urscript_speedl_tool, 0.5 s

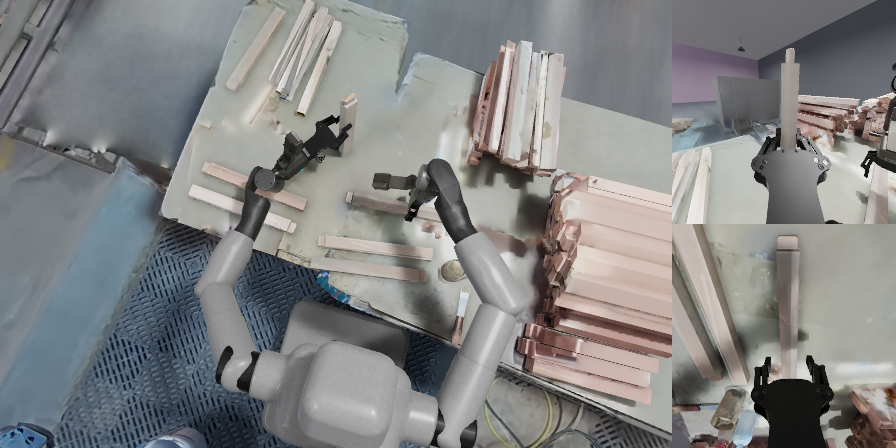R 219 1377 362, -8 100 2, 21 0 98, 64. L 26 1214 549, 79 -25 56, 58 0 -81, 26. Camera 1447, 0 98 22, 100 0 0

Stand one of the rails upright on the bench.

speedl(in_tool([-0.001, 0.001, 0.080, 0.01, 0.01, 0.00]), a=5) # right
rq_move(33) # right
speedl(in_tool([-0.043, -0.001, -0.012, 0.00, 0.00, 0.00]), a=5) # left
rq_move(255) # left
